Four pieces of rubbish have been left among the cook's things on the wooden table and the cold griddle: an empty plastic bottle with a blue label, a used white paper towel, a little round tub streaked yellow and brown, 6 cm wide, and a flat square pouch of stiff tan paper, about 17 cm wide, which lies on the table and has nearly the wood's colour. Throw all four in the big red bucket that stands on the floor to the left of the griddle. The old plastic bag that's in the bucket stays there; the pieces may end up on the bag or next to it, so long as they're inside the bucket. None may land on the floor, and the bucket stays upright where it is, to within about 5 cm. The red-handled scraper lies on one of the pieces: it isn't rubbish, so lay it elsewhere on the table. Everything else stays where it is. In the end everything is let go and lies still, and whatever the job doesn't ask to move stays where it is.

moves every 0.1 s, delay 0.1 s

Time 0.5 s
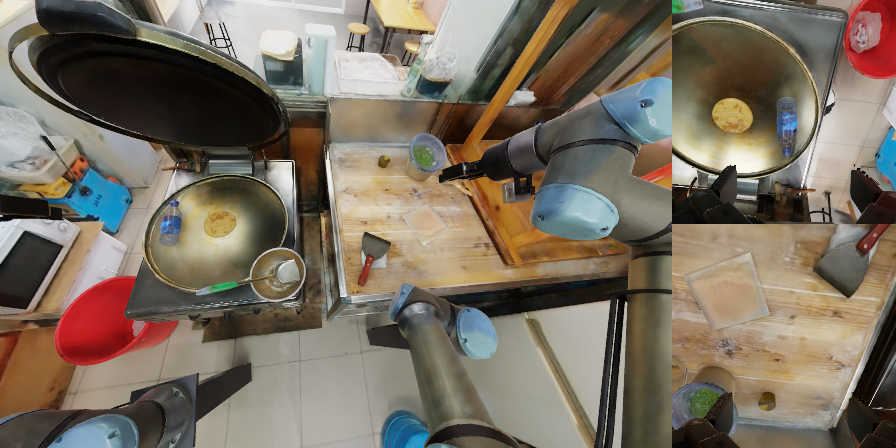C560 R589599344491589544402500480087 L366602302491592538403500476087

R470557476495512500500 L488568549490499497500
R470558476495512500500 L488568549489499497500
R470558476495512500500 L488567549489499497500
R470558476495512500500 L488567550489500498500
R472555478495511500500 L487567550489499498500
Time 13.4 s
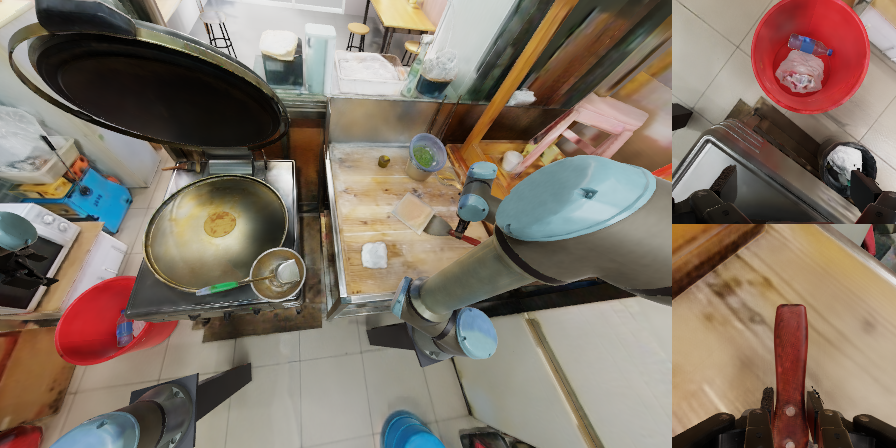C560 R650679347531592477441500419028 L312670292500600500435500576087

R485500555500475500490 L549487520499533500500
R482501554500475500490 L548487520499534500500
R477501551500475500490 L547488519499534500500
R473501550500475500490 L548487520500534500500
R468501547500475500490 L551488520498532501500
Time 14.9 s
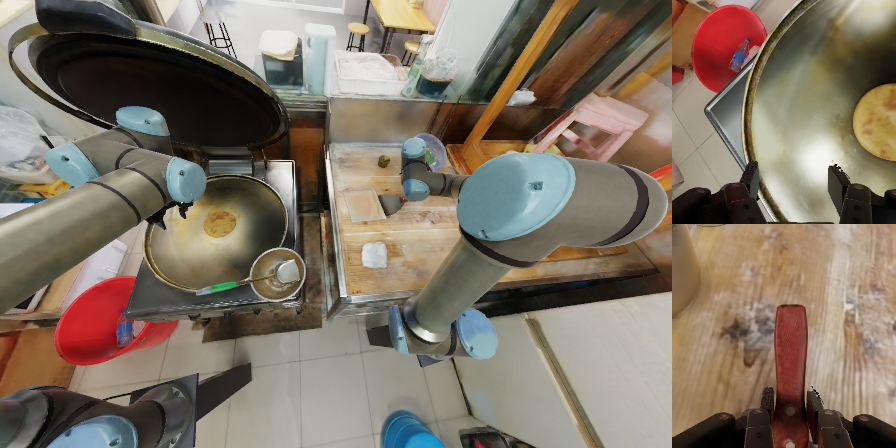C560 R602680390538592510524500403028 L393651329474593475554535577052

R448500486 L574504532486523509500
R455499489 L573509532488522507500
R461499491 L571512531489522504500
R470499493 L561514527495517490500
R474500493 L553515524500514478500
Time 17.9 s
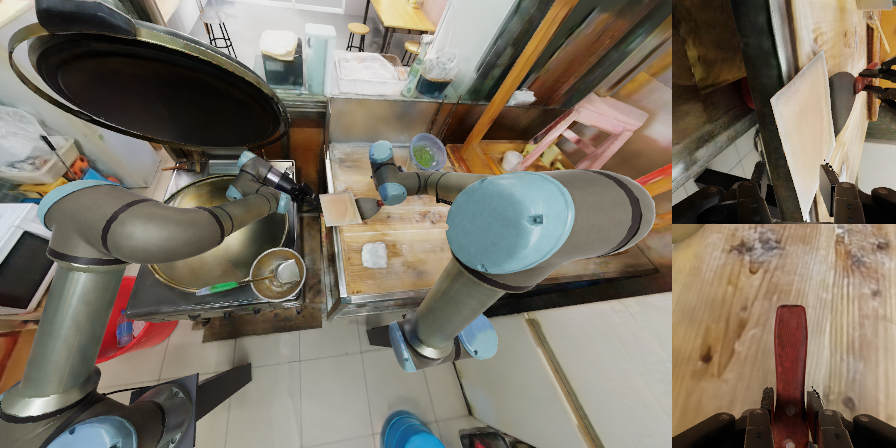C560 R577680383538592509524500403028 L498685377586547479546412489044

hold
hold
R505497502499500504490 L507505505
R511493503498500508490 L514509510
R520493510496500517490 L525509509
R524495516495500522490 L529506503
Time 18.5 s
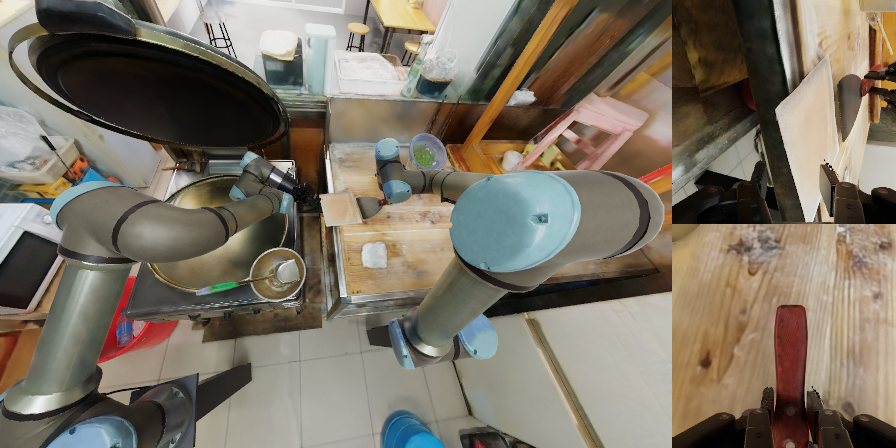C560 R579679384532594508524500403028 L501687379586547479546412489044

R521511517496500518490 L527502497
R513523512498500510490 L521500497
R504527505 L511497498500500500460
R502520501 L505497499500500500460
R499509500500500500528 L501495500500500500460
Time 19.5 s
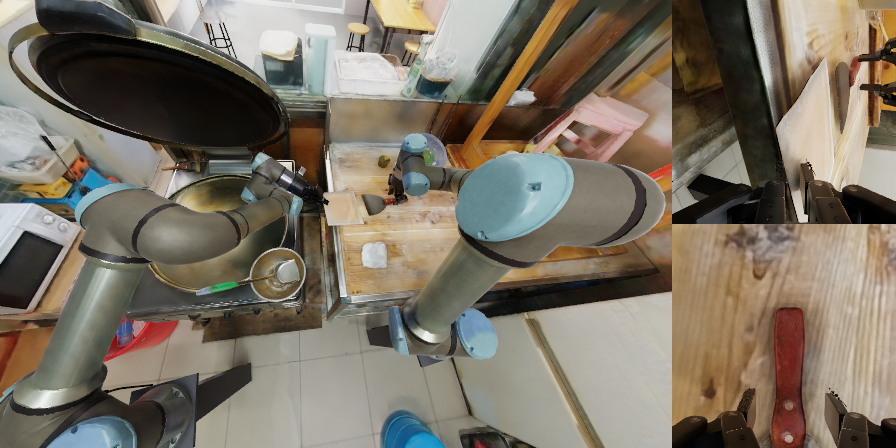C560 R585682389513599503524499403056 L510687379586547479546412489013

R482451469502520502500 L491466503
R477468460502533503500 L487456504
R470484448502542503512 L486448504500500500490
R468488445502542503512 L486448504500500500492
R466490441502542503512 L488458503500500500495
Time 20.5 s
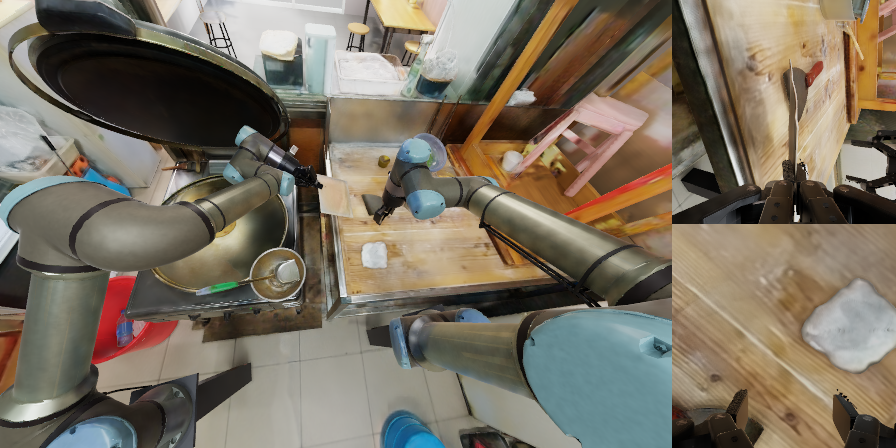C560 R562662346506600498425503434068 L503662380585548479546412489003

R468497444502542503500 L500497500
R470503448503542503500 L500497500
R476523459502533502500 L500497500
R481539466501522502500 L500498500
R490545482500509501500
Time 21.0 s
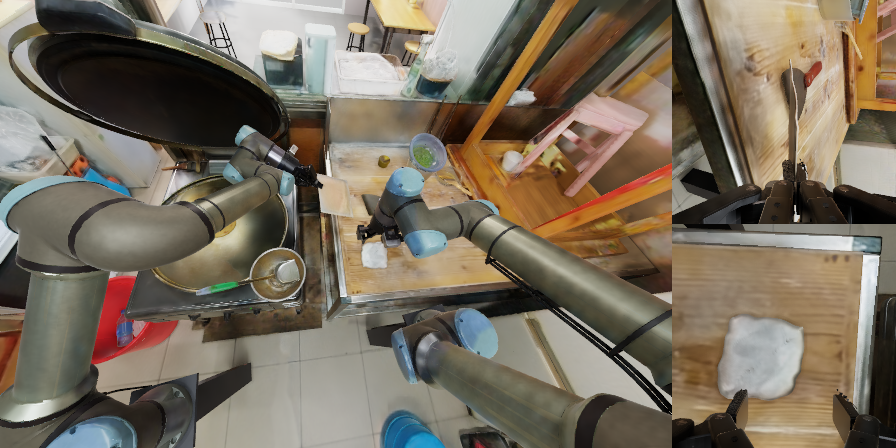C560 R550665324501600500401501488068 L503661380585547479546412489003

R495538491500504501500
R499520500
R500509499
hold
hold
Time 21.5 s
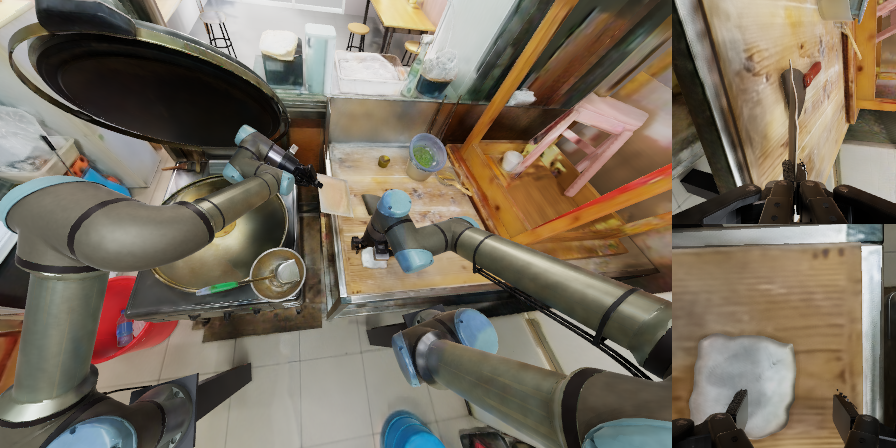C560 R548677320500600500400500494068 L503661380585547479546412489003

R500507500 L490495493
R500515500 L480491486500499502497
R500523500 L460482472499497505497
R500524500 L448477464499496507497
R500522500 L438472457499495507497
R500519499 L438472456499495507497
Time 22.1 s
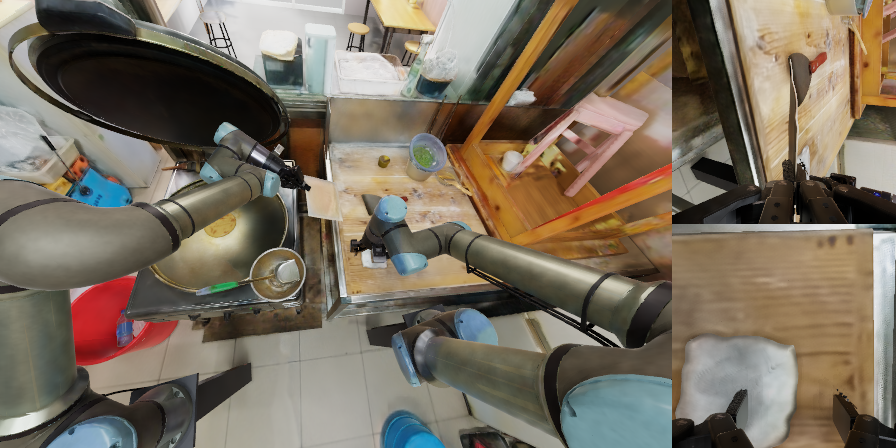C560 R548684321500600500400500494068 L489654370583552481551415491003

R500511499500500500460 L436473456499495507497
R500505499500500500460 L435473456499495508497
R500500500500500500460 L432476458499495508497
R500500500500500500460 L432478459499495508497
R500499500500500500465 L429481463499495507497
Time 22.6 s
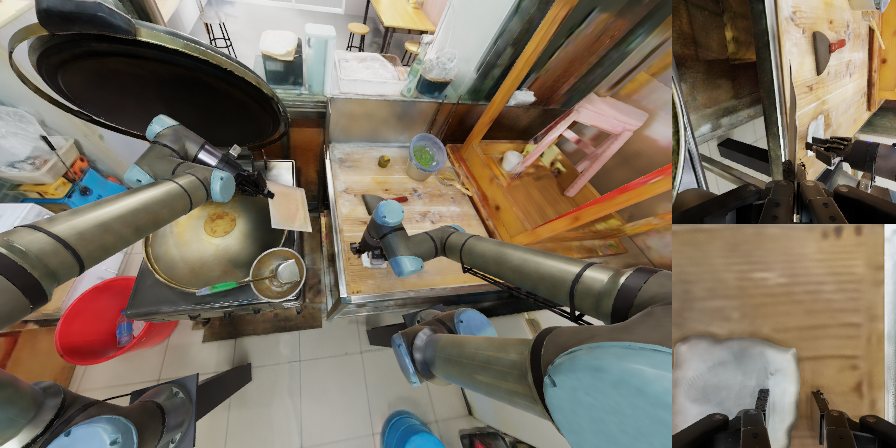C560 R548688321500600500400500494031 L460642350578561487561421498003

R500499500500500500472 L428482464499495507497
R500491500500500500486 L425486467499495507497
R500482500500500500490 L424488468499495508497
R500463501500500500490 L423491470499495508497
R500450501500500500490 L423491470499495508497
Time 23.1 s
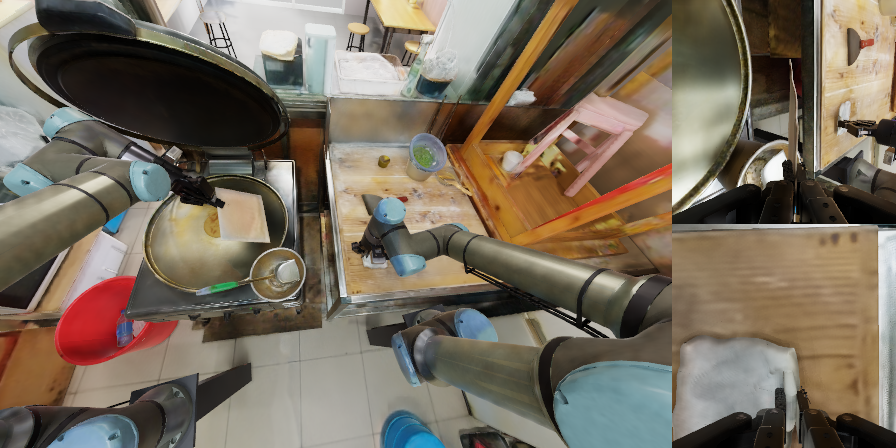C560 R548684320500600499400500494009 L427635334571569492570429504003

R500440501 L423493470499495507497
R500441501 L423493470498495507497
R500453501 L422497471498495507497
R499466501 L422498472499496508497
R500484500 L422504472499496508497
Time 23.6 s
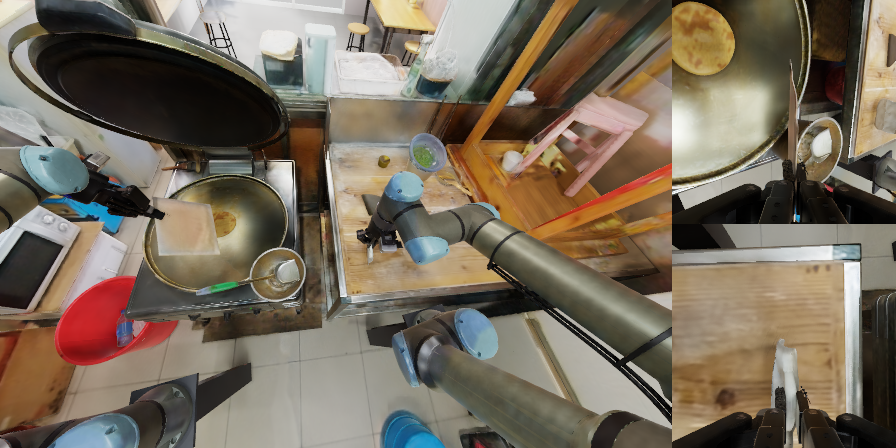C560 R548661320500600499400500494009 L392632320564577495577437512003

R500493500 L422507471499495508497
L423513472499495507497
L423517472499495507497
L424521473499495507497
L424524472498495508497
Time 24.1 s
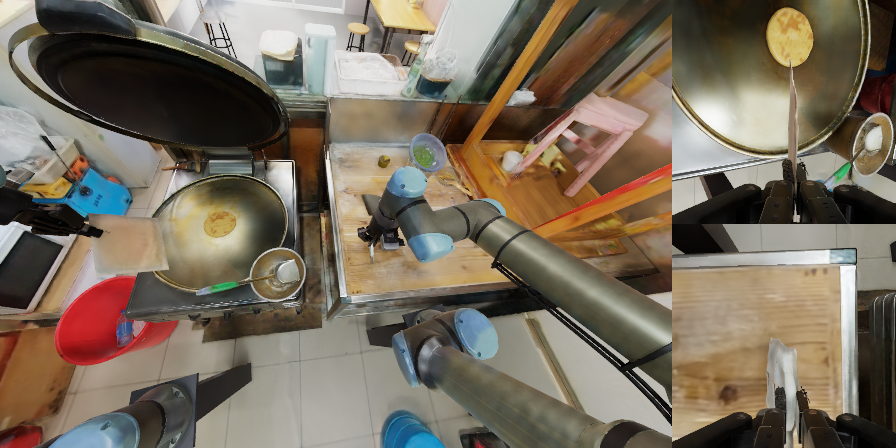C560 R548658320500600500400500494009 L357637306554584499583447518003

L425526472498495508497
L425525473498495507497
L425526473499495507497
L425526473499496507497
L426529473499496507497
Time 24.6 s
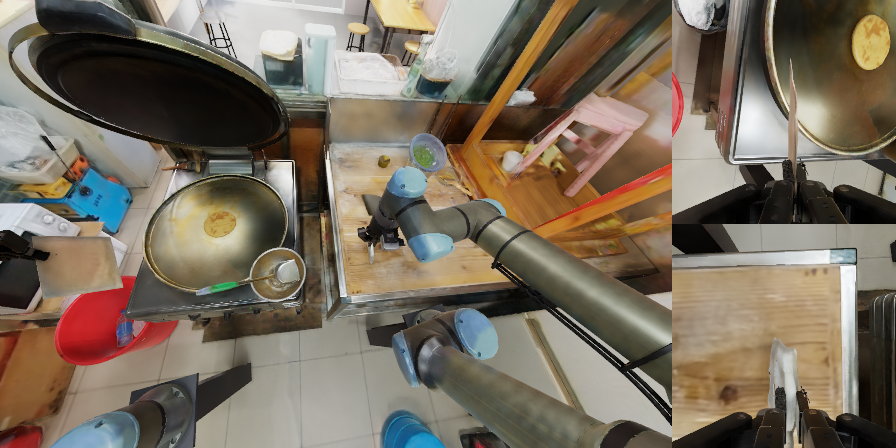C560 R548658320500600500400500494009 L324647293544590501586457526003

L426531473499496506497
L429537474499495507497
L430540474498495507497
L435547475498495508497
L436551476498495508497
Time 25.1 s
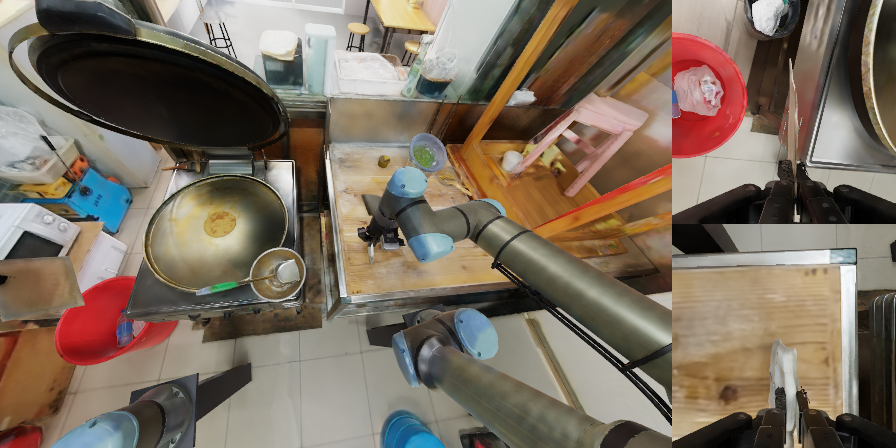C560 R548658320500600500400500494009 L292663280534594502588467533003

L444559479499494509497
L449565480498494509497
L460572484498494509497
L467577486498494509497
L480582491498493509497
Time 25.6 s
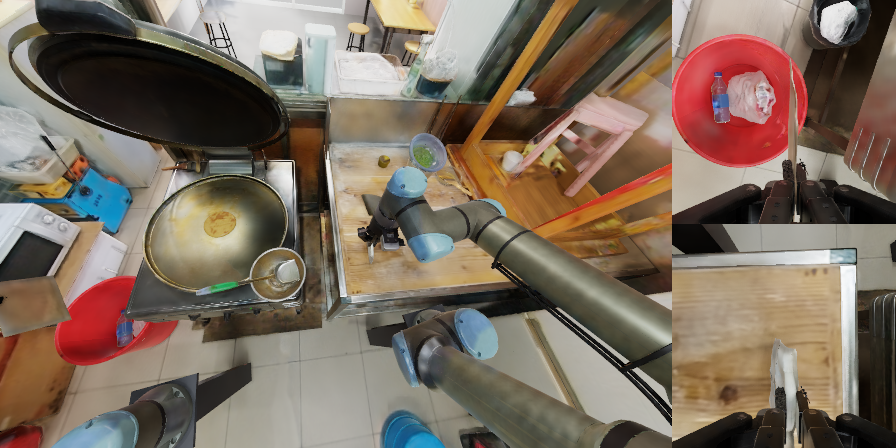C560 R548658320500600500400500494009 L269690271520598502589481542003

L486584493498494508497
L493585495498494507497
L495585497499495507497
L497586497499495507497
L497586497498496507497
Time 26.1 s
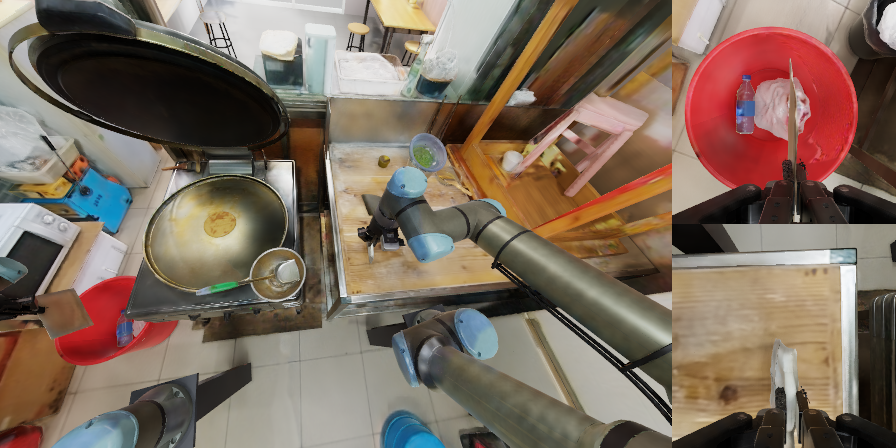C560 R548658320500600500400500494009 L263727269507600502586493551003

L497585497498497505497
L499585498499497504497
L499583499
L500582500
L501566500
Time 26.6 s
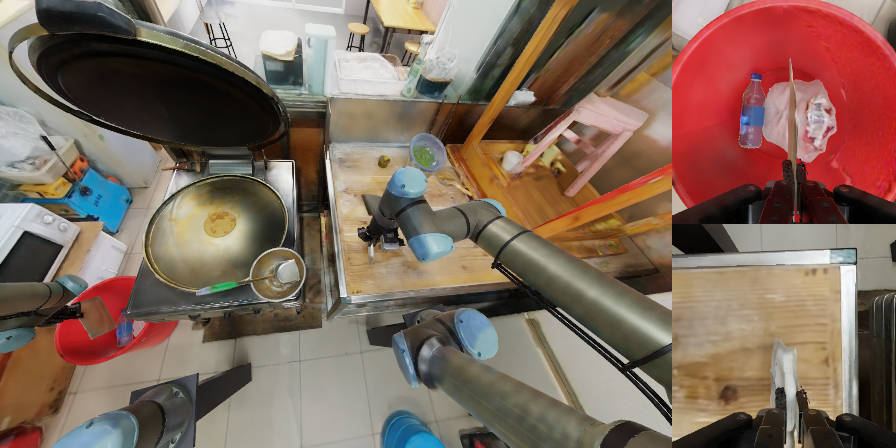C560 R548658320500600500400500494009 L261764268500600501584500555003

L501551500
L501526499
L501513500
L501502500
hold
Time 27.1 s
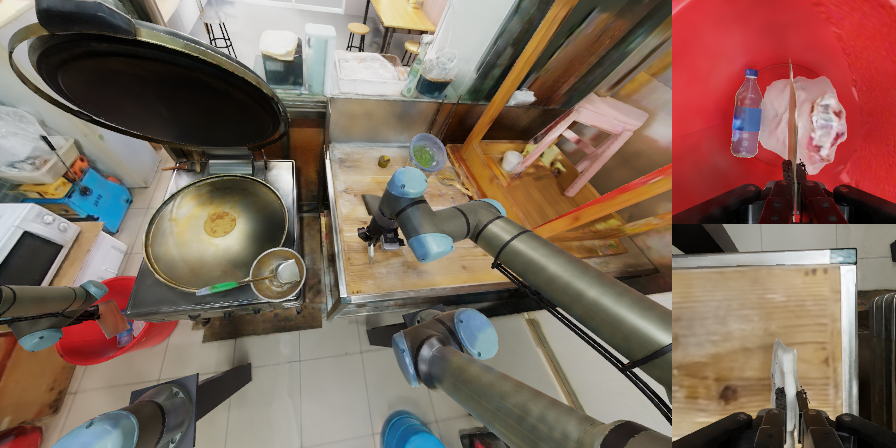C560 R548658320500600500400500494009 L262780268500600500584500555003

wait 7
R489495502501501502491 L500500500499500500540
R477489505501502505491 L500500500499500500540
R452478510502506511491 L501487500500497498540
R437472513502509515491 L502474501501495496540
R422471514503511518491 L505448502501488493533
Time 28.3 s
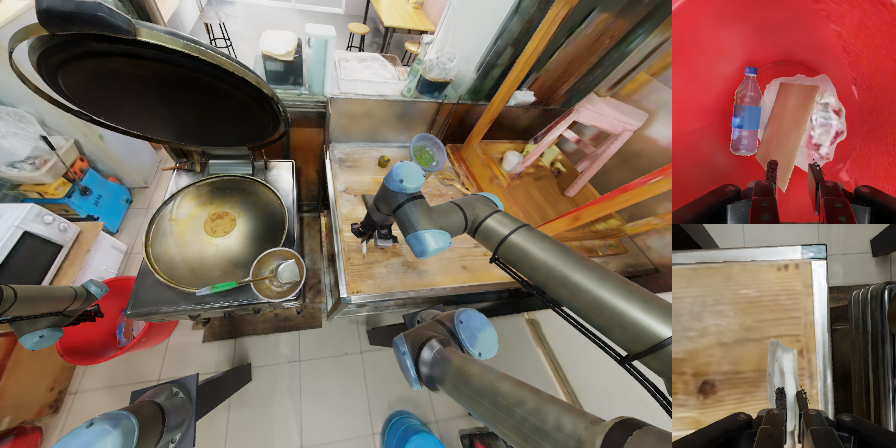C560 R538653322492600501400492499009 L262778268501600500583499556032

R420473515503511519491 L505432503500484491521
R417478515503510518491 L511419504500479488509
R417479516503510517491 L515418505500478487500
R416484515503509516491 L524420507500477487500
R416485515503509516491 L529421509500477487500
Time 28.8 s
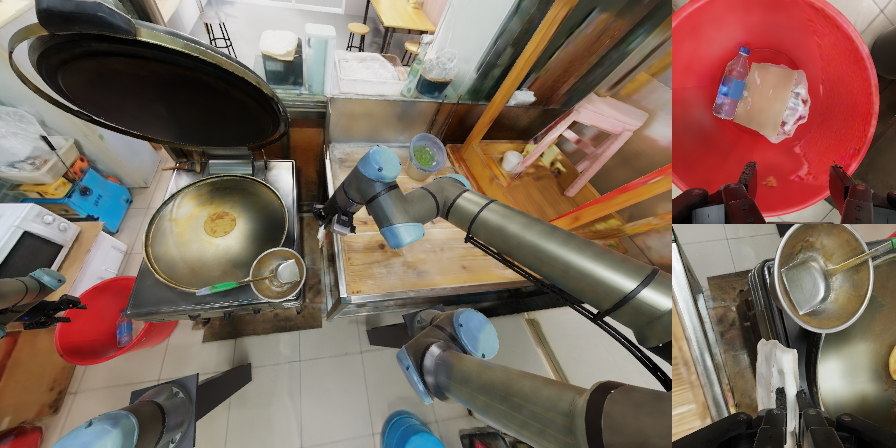C560 R501642329465593509408464514009 L267748270518598503563487576059

R415488515502508515491 L539427511501477487500
R415489516502508514491 L544429512501477487500
R416492516502508514491 L552435513500478487500
R419493515502508514491 L556438515500479487500
R437495511502507511491 L562445516500480488500
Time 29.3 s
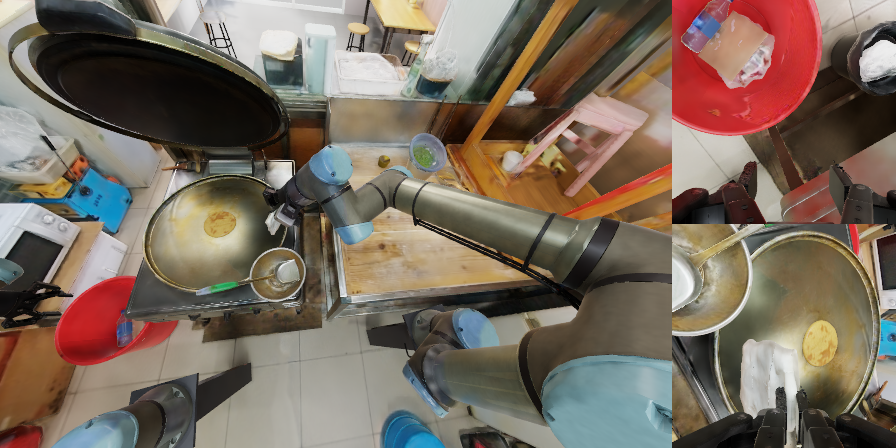C560 R463637335446582518421443523009 L286716275535593513528476593059

R453496508501505508491 L564448516501480488500
R478499504501503504491 L568453517500481489500
R490500502 L569456517500481489500
L571460518500482490528
L572463518501482489528
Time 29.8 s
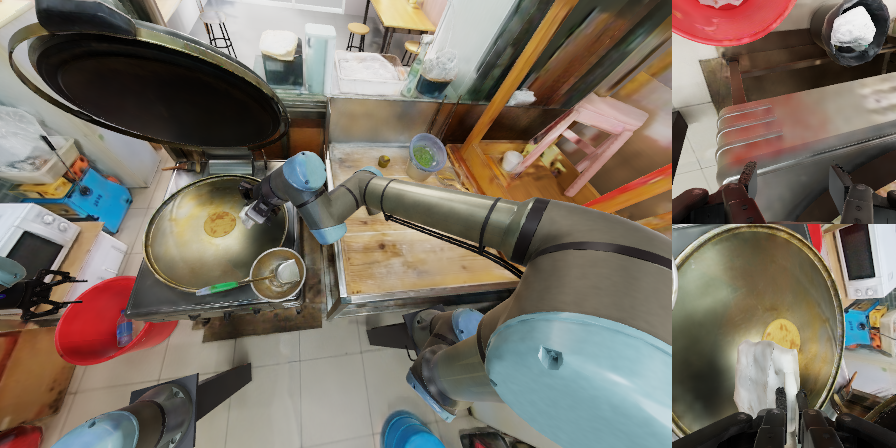C560 R448636338440577523428436527009 L316695283545585526494474596059

L574464518501481489527
L574465518500481489515
L574465518500481489500
L573465518500481489500
L573465517501481489500
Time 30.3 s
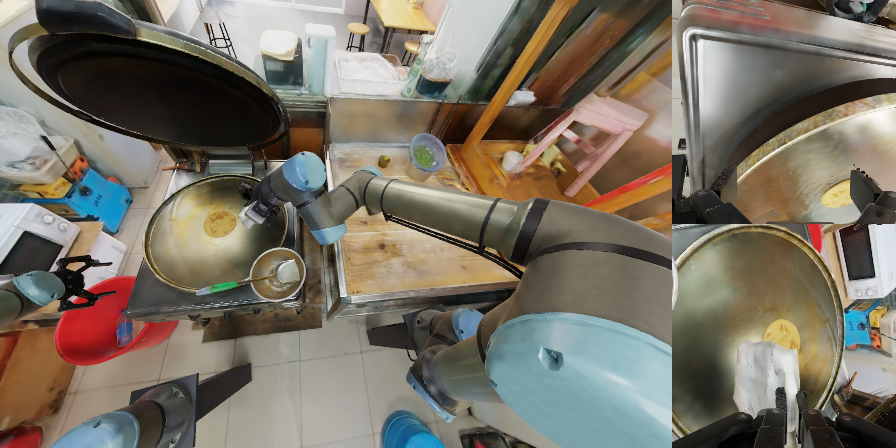C560 R448636338440577523428436527009 L349679292550577541462477590087

L573465517500481489500
L574465518500481489500
L574465518500481488500
L574466517501481488500
L573466517501481488500
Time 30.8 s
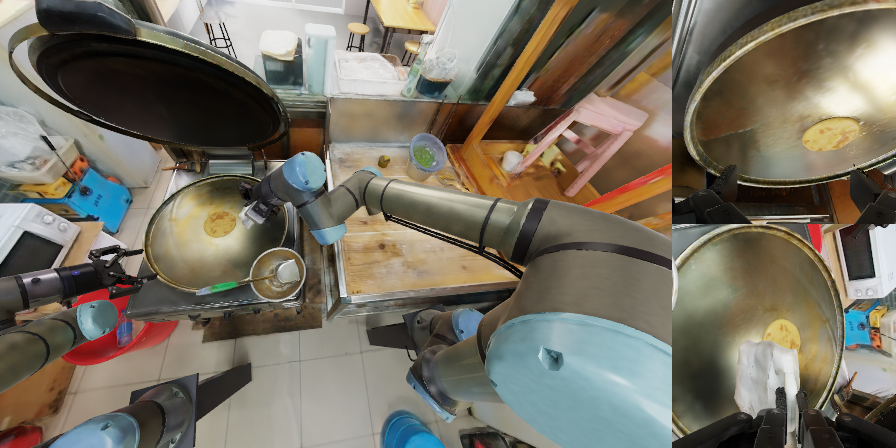C560 R448636338440577523428436527009 L382663301548568556434486573087

L573466517500481489500
L573465518500481489500
L573466517500481489500
L573466517501481488500
L571466516501481489500
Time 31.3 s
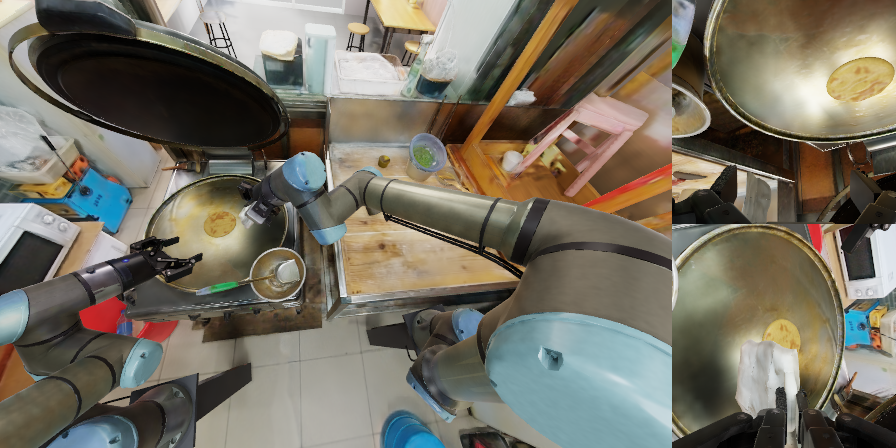C560 R448636338440577523428436527008 L415648310540560570413499550087

L570467516500482489500
L555474512500486491500
L541480510500489493500
L519490505501494497500
L508494502
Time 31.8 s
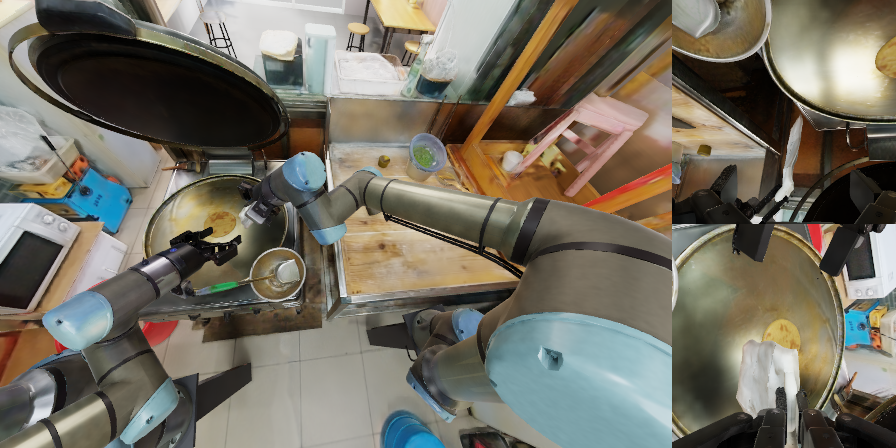C560 R448636338440577523428436527008 L440637316530554578405511529087

hold
hold
hold
hold
hold
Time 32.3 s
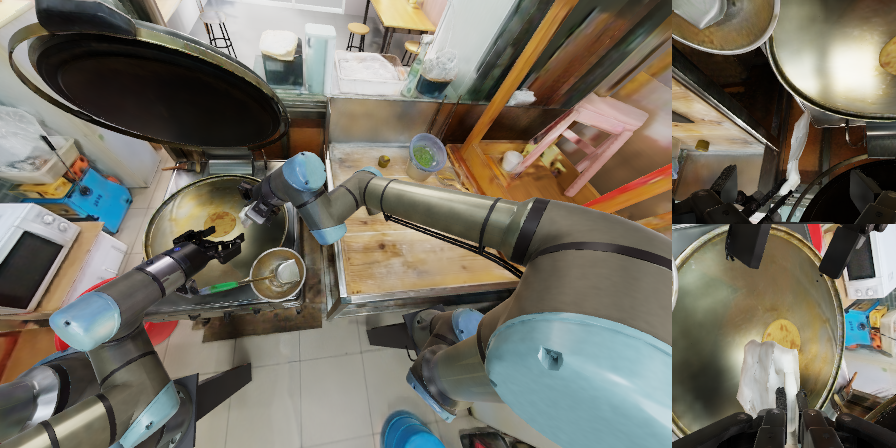C560 R448636338440577523428436527008 L441636316530554579405512528087

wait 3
L501505507
L501510514
L504519528
L507523536
L510525538
L510521532
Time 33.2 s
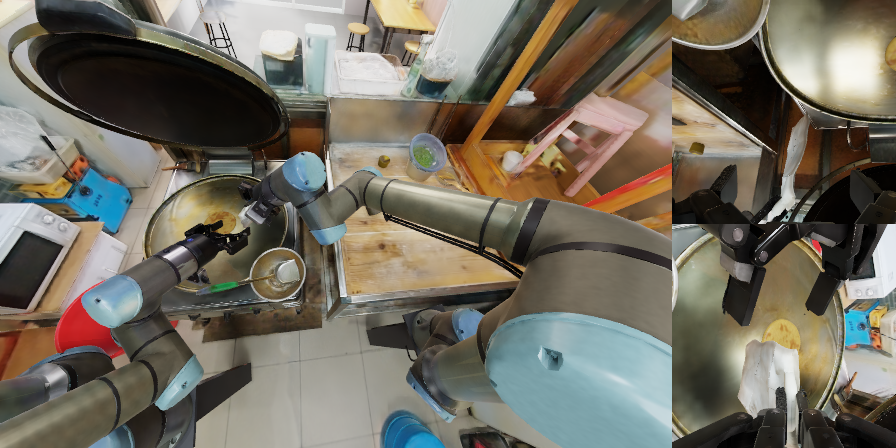C560 R448636338440577523428436527008 L442643326530554579405512528087

L508515523
L506511518
L503505509500500500460
L502502504500500500460
L500499501500500500460
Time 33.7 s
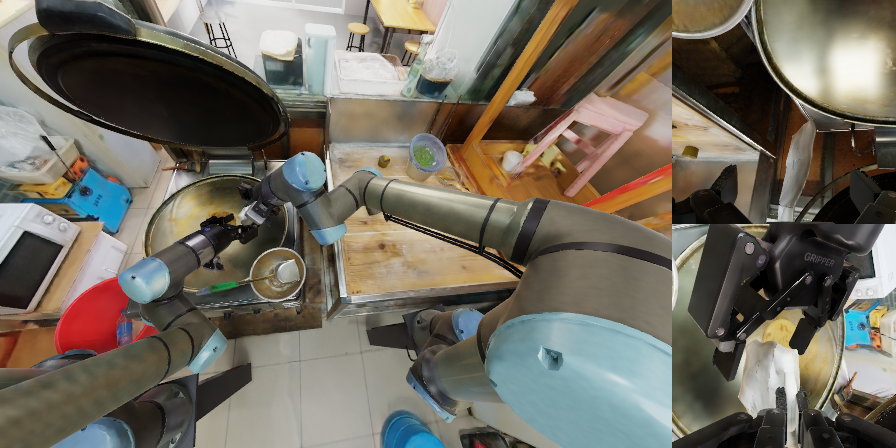C560 R448636338440577523428436527008 L445648335530554579405512528079

L500500501500500500460
L500499501500500500460
L500499500500500499460
L500499500500500499462
L500499500500500500477
